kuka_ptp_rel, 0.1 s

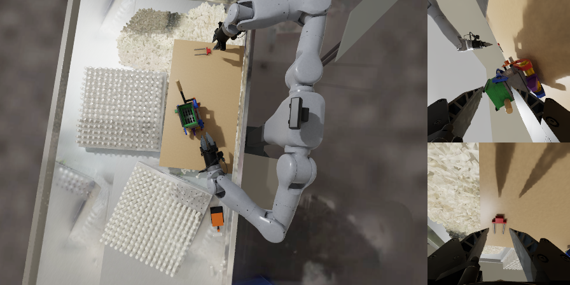R joints 2 9 -4 -110 -91 -59 1, 395 -421 139, 47 8 -88, -18 98 -1, 39. L joints -100 20 123 -112 68 -25 30, 396 82 195, 37 -93 -2, 46 20 -86, 52. Camera 334 175 1167, 1 -7 -100, -99 -10 0

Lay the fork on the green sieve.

R: PTP_REL {A1 -0.36, A2 -0.05, A3 0.45, A4 -0.09, A5 0.03, A6 -0.04, A7 0.06}
R: GRIP(39.3)
L: GRIP(52.8)
